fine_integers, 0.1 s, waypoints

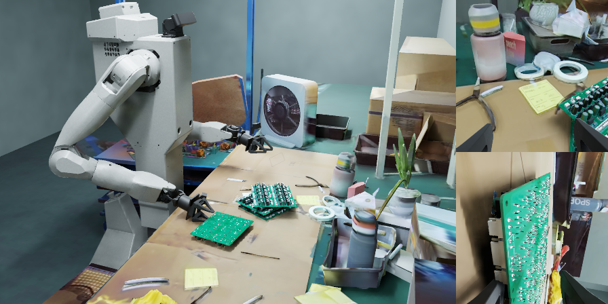R 345 -235 35, 96 -14 -25, 25 -3 97, 43. L 462 212 183, 94 -27 -20, -26 -96 7, 61. Camera 949 -1727 898, -31 89 -34, 94 33 0
34504,-23469,3503,14689,12720,9821,4288,46244,21207,18281,22689,-2312,18274,6147

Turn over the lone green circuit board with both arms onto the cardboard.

34466,-23626,3485,14727,12759,9788,0,46103,20918,18238,22681,-2280,18240,6208
